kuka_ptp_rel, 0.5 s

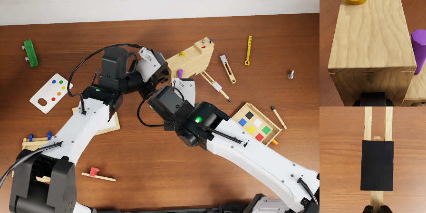R joints 47 88 75 -55 23 43, 288 -42 187, 51 -2 -86, -2 -100 1, 7. L joints -19 97 65 -2 37 22, 406 4 195, 42 -78 -46, -88 -48 2, 14. Camera 27 32 896, 37 -2 -93, -5 -100 0

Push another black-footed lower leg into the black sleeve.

R: PTP_REL {A1 -0.05, A2 0.02, A3 0.04, A4 0.02, A5 -0.04, A6 -0.04}
R: GRIP(0.0)
L: PTP_REL {A1 -0.03, A2 -0.06, A3 -0.09, A4 0.11, A5 -0.16, A6 -0.10}
L: GRIP(0.0)
